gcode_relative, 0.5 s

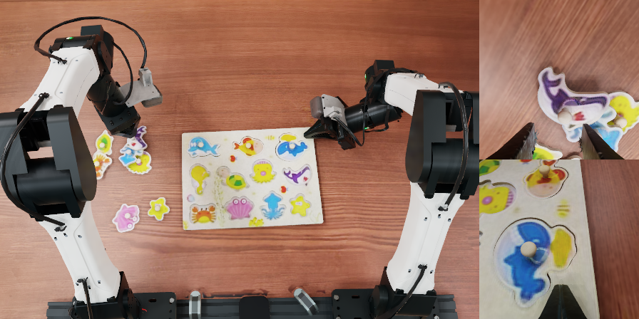R 368 -135 22, -7 81 -58, 100 2 -8, 0. L 382 265 49, -11 -10 -99, -84 -52 15, 31. Camera 12 19 880, 33 0 -94, -2 -100 -1

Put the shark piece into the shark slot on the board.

T1 G91 G1 X0.5 Y-0.3 Z-4.4
T2 G91 G1 X-4.2 Y-0.7 Z-11.7 A-0.5 B2.1 C0.0 S30.5
